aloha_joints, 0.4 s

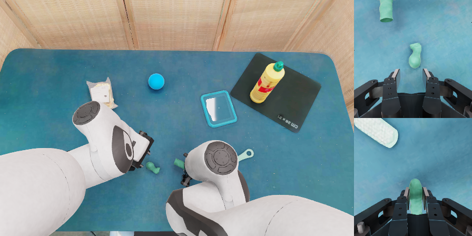R joints 5 13 20 -151 3 171 90, 409 -39 54, 9 13 -99, -92 40 -3, 20. L joints -13 15 1 -143 -38 150 90, 429 121 48, -10 -29 -95, -92 40 -3, 39. Camera 274 8 857, 36 1 -93, 8 -100 2
[-0.234, 0.253, 0.009, -2.495, -0.670, 2.623, 1.579, 0.46, 0.089, 0.226, 0.353, -2.634, 0.048, 2.985, 1.574, 0.24]

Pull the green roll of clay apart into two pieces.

[-0.345, 0.233, 0.031, -2.546, -0.514, 2.717, 1.394, 0.70, -0.077, 0.239, 0.363, -2.538, 0.091, 2.851, 1.362, 0.00]
